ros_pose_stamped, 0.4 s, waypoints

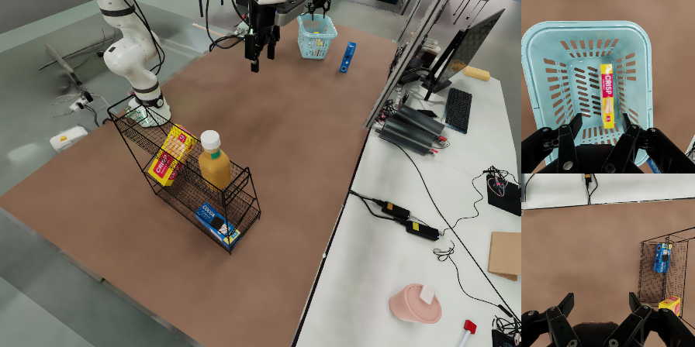R 571 -522 475, 10 -2 -100, -7 -100 1, 89. L 421 611 220, 18 9 -98, 88 42 21, 70. Camera 860 -1146 865, -22 54 -81, 88 47 7
right_pose: {position: {x: 0.5714, y: -0.5220, z: 0.4749}, orientation: {x: 0.998, y: -0.033, z: 0.049, w: 0.006}}
right_gripper: {position: 0.0892}
left_pose: {position: {x: 0.4214, y: 0.6107, z: 0.2202}, orientation: {x: 0.532, y: 0.841, z: 0.089, w: 0.052}}
left_gripper: {position: 0.0704}

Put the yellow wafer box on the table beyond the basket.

left_pose: {position: {x: 0.4464, y: 0.6242, z: 0.0688}, orientation: {x: 0.516, y: 0.850, z: 0.087, w: 0.053}}
left_gripper: {position: 0.0698}
